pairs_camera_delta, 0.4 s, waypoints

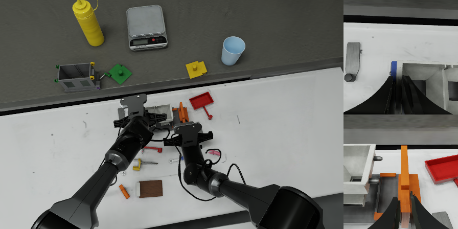R 44 35 777, -13 -60 79, 99 -14 6, 8. L -103 3 759, -8 -21 97, 99 -14 5, 6. Camera 794, 0 -38 -92

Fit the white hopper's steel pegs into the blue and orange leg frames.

R: position x=+0 y=+2 z=+2 rotation rx=-0.2 ry=-0.3 rz=+0.2 grip=-8 | L: position x=+0 y=+0 z=+0 grip=-6
